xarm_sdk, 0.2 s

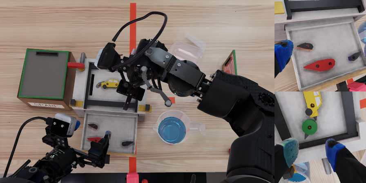R 293 2 153, 8 20 -98, 94 -34 1, 32. L 182 93 140, 66 -48 -58, -35 -88 33, 85. Camera 44 -13 896, 29 0 -96, -1 -100 0
right.set_servo_cartesian([292.8, 2.3, 152.7, 179.4, -12.7, 70.5])
right.set_gripper_position(286)
left.set_servo_cartesian([181.8, 93.1, 139.6, 149.9, -48.3, 1.7])
left.set_gripper_position(764)

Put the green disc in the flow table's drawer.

right.set_servo_cartesian([291.0, 4.4, 150.5, 179.4, -12.6, 71.0])
right.set_gripper_position(294)
left.set_servo_cartesian([182.0, 93.3, 139.8, 149.9, -48.3, 1.7])
left.set_gripper_position(772)
